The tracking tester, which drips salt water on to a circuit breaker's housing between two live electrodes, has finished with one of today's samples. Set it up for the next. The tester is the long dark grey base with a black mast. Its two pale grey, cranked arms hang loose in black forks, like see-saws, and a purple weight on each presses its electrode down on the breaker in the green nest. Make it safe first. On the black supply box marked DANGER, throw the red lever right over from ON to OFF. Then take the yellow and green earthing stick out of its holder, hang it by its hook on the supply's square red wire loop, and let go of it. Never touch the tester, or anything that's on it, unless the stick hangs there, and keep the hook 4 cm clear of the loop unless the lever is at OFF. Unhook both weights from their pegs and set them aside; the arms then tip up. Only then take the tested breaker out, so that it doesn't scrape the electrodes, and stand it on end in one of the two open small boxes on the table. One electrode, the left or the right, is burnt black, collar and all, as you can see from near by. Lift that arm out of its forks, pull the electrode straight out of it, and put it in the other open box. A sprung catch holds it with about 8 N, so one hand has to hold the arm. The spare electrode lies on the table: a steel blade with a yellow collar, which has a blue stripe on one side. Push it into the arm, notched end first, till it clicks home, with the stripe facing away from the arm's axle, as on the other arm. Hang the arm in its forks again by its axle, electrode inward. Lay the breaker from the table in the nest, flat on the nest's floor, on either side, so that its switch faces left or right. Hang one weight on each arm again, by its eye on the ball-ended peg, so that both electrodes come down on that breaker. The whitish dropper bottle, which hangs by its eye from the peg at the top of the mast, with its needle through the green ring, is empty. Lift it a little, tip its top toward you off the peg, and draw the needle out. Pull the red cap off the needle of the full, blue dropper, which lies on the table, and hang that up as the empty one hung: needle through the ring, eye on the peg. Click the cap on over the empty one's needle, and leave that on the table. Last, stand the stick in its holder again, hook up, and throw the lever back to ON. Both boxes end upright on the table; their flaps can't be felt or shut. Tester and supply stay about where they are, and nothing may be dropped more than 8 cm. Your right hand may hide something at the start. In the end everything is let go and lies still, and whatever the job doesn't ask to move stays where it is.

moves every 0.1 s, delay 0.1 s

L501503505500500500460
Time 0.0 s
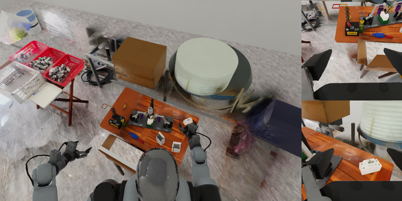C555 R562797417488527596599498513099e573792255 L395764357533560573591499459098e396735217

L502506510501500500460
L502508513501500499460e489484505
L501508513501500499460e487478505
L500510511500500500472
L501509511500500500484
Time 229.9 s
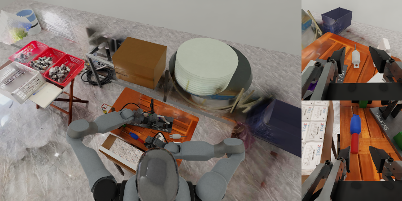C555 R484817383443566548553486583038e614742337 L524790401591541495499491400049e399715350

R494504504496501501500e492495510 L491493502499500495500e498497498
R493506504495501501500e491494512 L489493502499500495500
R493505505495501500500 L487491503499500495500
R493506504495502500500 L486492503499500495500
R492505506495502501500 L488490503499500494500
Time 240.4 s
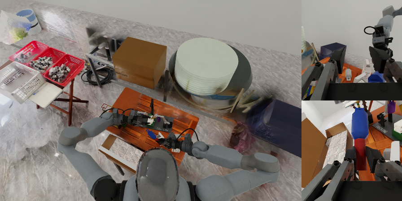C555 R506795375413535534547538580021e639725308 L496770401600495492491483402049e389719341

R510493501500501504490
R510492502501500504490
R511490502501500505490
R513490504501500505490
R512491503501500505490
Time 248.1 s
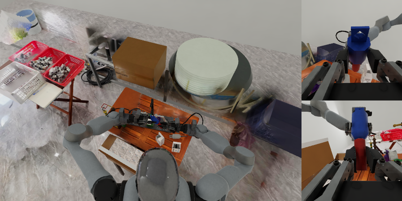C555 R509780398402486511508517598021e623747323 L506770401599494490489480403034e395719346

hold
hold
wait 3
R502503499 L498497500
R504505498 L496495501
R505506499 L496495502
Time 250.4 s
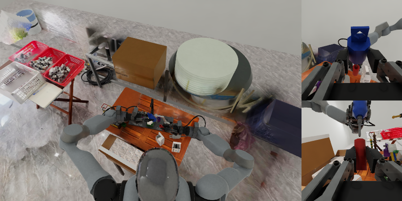C555 R514786396402486510508516598021e623751320 L502764402599494490489480403034e392716344

R501502501 L499498501
R501502501 L499498501
L499498502
R501502500 L499498502
R501502500 L499498502
L499498501
L499498501
L499499501
L500499501
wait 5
L498500503501493501490
L497501506501485503490
L496502502500482503490
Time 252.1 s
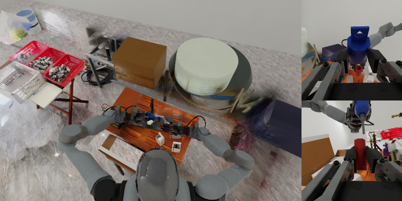C555 R514786396402486511508516598021e623752319 L501764405600496499498481402034e389715341

L499501498500483502490
L500502498500483502490
L500502500500483502490e481502475
L500502500500483503490e483506476
L500503501500482502490
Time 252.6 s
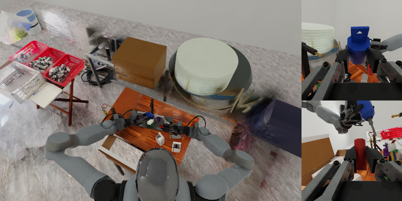C555 R514786396402486511508516598021e623752319 L498766408595502533532484407034e380711330

L501503500500483502490
L501504500500483503490
L499504503500483503490e496507493
L500504502500483503490e499510498
L499506503499482503490
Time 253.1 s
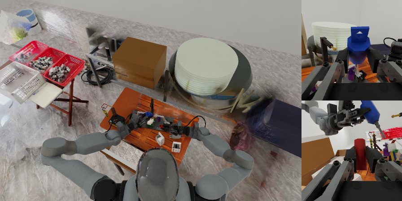C555 R514786396402486511508516598021e623752319 L496768412578507563563488423034e377713325

L502506502500483503490
L503506502500484503490
L501508503499484503490
L503504500499491502490
L504504500499492502490
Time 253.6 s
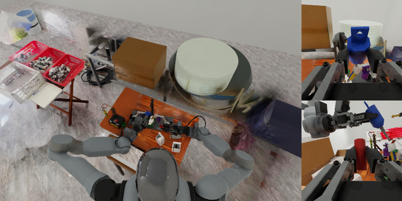C555 R514786396402486511508516598021e623752319 L494772415554511583584493447034e381717332

L498505505500488503490
L503504502500490502490
L501505502500491502490e521500523
L501504503500491502490e523498524
L501504504500491503490
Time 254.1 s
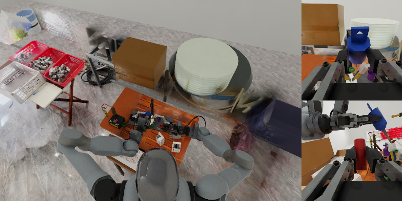C555 R514786396402486511508516598021e623752319 L493773417538513592593496462034e389719341

L499504504500492502490
L501504503499495501490
L500504504498498501490
L500503504498499501490e507492507
L500502504498498501490e508492508
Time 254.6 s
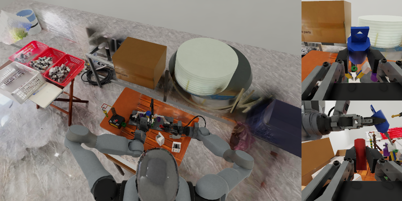C555 R514786396402486511508516598021e623752319 L493776419527516595596498473034e396720347

L502502504
L501503504499499501490
L500503504498498501490
L501503504
L501501505499499501490
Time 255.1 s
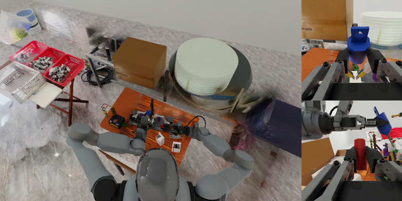C555 R514786396402486511508516598021e623752319 L493777421524520595597499476034e399719350

L500503505498498502490e508493506
L502500503e508493506
hold
L499502500
hold
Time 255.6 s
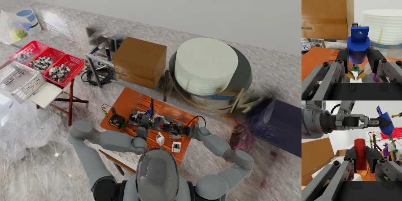C555 R514786396402486511508516598021e623752319 L494778423522522595597500477034e401717352

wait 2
L500503500
L500504500
L499506500
L500505500
L500505501
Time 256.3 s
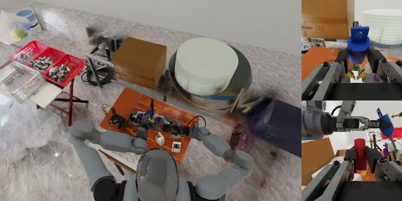C555 R514786396402486511508516598021e623752319 L494779423522522595597500478034e401718352

L501505501
L501505501
L501506501
L500503501
L501504501
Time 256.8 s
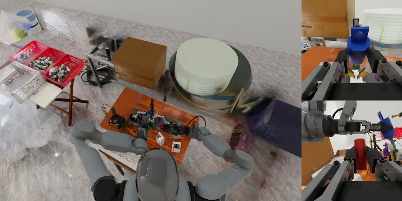C555 R514786396402486511508516598021e623752319 L494781423521522595598500478034e402719352

L501504501
L501505501
L501505502499500499490
L501505503497500500490
L501504503e503494503
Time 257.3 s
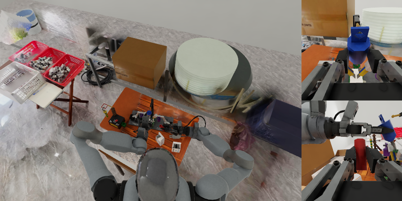C555 R514786396402486511508516598021e623752319 L494783424521523595598499478034e403719353

L502503503498501501490
L502504503497501501490
L500502502
L500501502497500501490
L501502503496500501490
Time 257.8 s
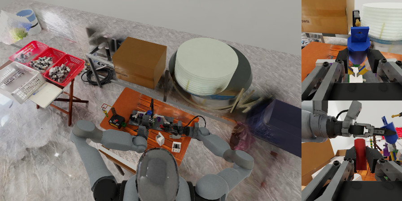C555 R514786396402486511508516598021e623752319 L494785425522528594597500478034e403717353

L501501502
hold
hold
hold
L500499502498500500490
L500497503496500501490
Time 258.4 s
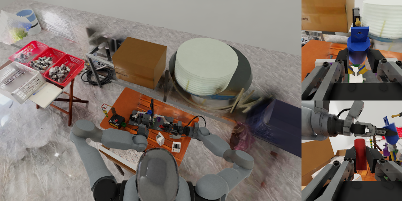C555 R514786396402486511508516598021e623752319 L495786426521531593597499478034e403716353

L500495503495500501490
L501495502
L501496502497500500490e502488501
L501498502495500501490e502487501
L502497503496500502490
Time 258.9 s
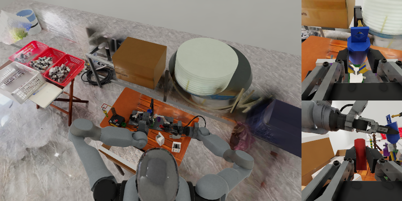C555 R514786396402486511508516598021e623752319 L494785427521538590598499478034e403713353

L502498502497500501490
L501499502497501501490
L501498503497501501490
L500498503497500500490
L500498503498499500490
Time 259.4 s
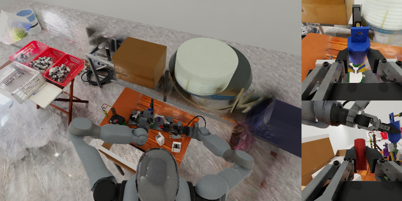C555 R514786396402486511508516598021e623752319 L495785428520545587597500477034e403709353

L500499503498500501490
L500499503497500501490
L500499503496500501490
L500499503496500501490
L501499504497500501490
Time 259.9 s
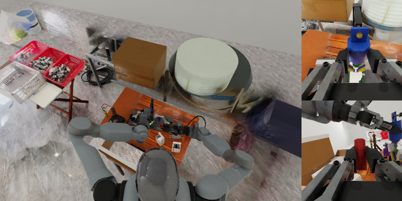C555 R514786396402486511508516598021e623752319 L495785429519551584597499478034e403707353

L501499504497500501490
L501500502
L501500502
hold
hold
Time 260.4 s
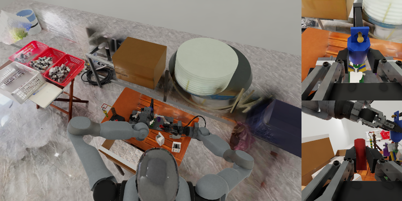C555 R514786396402486511508516598021e623751319 L495785430519554582597500478034e403706353

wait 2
R503496504 L500501500499500500517
R507493507499501499490 L500501500499500500517
R509489510500501498490 L500500500500500500515
R508488510500501498490 L500499500500500500505
R506487509500500498490
R507489508500500498490
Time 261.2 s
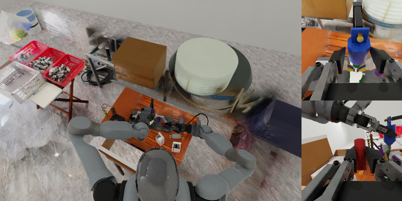C555 R517784400401489512510518598021e625749319 L495785430519554582597499478049e403706353

R507488509500501498490
R506491506
R506490507500500498490
R507491507500500497490
R508489509
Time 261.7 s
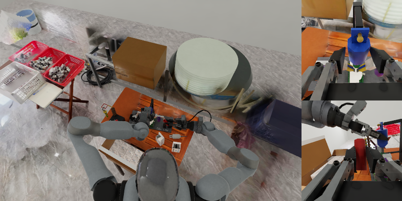C555 R521780404401493513512518598021e626745320 L495785430519555582597499478049e403706353

R507490509500500498490
R508491509499501497490
R510490509500501497490
R509490509500500497490
R506491507
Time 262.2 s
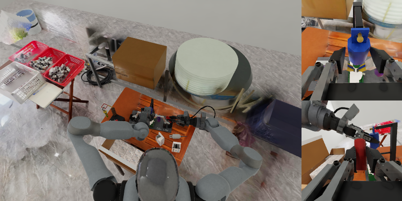C555 R526776409401499515514519597021e628742320 L495785430519555582597499478049e403706353

R508492508500501497490e501499499 L499499498
R509495508500501496490e502498498 L499498496
R510492510500501497490 L498497495
R510493509499500497490 L498497495
R511493510500500496490 L498497496
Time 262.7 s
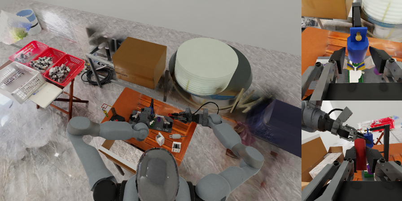C555 R530773413401504515516519597021e629740320 L495784429519555582597499477049e403706353

R511494510500501496490 L498497496
R511494510500501496490 L497497496
R509496507499500497490 L498498496
R510498506499500496490 L498498495
R511502506500500494490 L498497494
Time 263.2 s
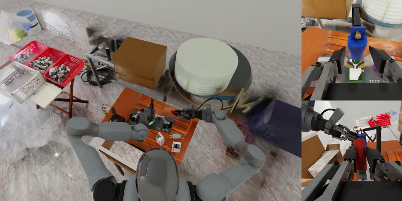C555 R535771417402511516518519597021e630736321 L495783427519555581597499477049e402705352

R513503506500499494490 L497496494
R513503506499499494490 L498497494
R513503507499500494490 L498497494
R512502507500500494490 L498497494
R507501504500500496490 L498497497
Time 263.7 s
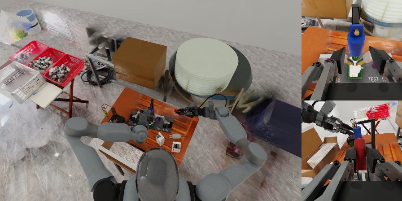C555 R542773420404522516520517596021e630733323 L494781424519555581597500477049e400704351

R506504501500499497490 L500500493499502501500
R507509499500498495490 L501503489498503502500
R509511500500499494490 L502505486498504502500
R508509500500499495490 L503505485498505502500
R509510500499498495490 L502504485498505503500
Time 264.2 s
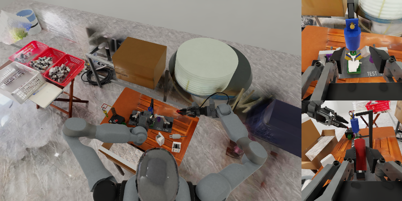C555 R546776421406530514520516597021e630731324 L495782419522557579596501473049e399703350

R510510500499498495490 L502504485498504503500
R507508501500499495490 L502504487498504502500
R506510498501499495490 L502505490498504502500
R506511497501498496490 L502504492498504502500
R507512496500498496490 L503504493498504502500
